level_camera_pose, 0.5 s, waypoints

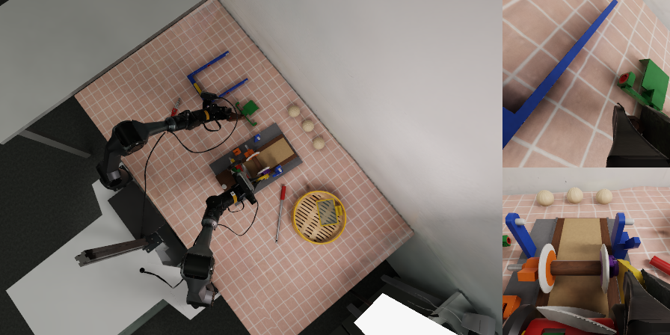R 27 1303 137, 72 50 48, 56 0 -83, 8. L -104 1360 455, 62 66 41, 78 -49 -39, 19. Camera 1400, 0 99 14, 100 0 0
R507826284572550548556500417008 L474840364562566541578451461019

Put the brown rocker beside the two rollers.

R507826284572550548556500417000 L471840359545586524589455493000
